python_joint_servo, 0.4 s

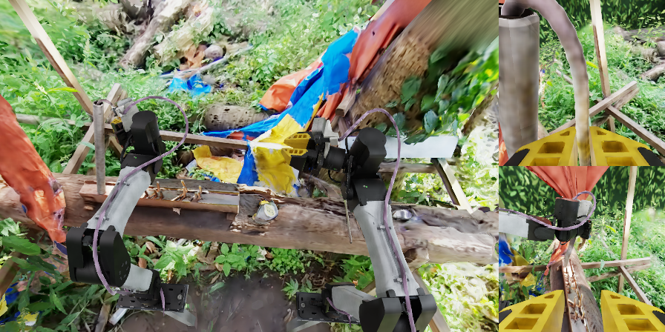R joints 7 71 72 -1 -69 0, 289 -92 438, 24 97 1, 97 -24 1, 26. L joints -3 84 70 4 -54 -1, 418 395 350, 61 78 -11, 77 -62 -13, 7. Camera -135 -11 971, 56 1 -83, 6 -100 2
right.servo_j([0.114, 1.236, 1.264, -0.023, -1.211, -0.006])
right.gripper.move(0.026)
left.servo_j([-0.049, 1.463, 1.218, 0.062, -0.948, -0.019])
left.gripper.move(0.007)

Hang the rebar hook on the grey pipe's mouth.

left.servo_j([-0.045, 1.464, 1.216, 0.077, -0.958, -0.001])
left.gripper.move(0.021)
